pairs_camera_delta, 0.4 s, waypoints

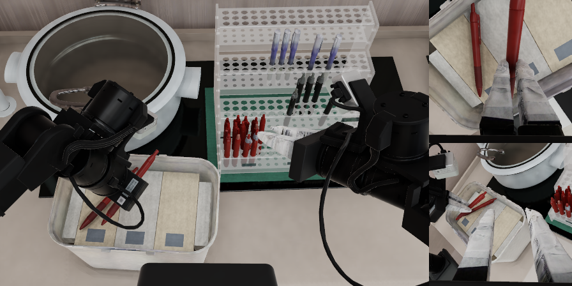R 78 -14 619, -72 -32 61, 69 -23 69, 34. L -132 66 713, 18 28 94, 80 51 -30, 8. Camera 854, 2 -52 -86

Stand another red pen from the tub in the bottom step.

R: position x=+0 y=+0 z=+0 grip=-1 | L: position x=+96 y=-37 z=-29 rotation rx=+19.3 ry=+20.8 rz=-2.5 grip=-8
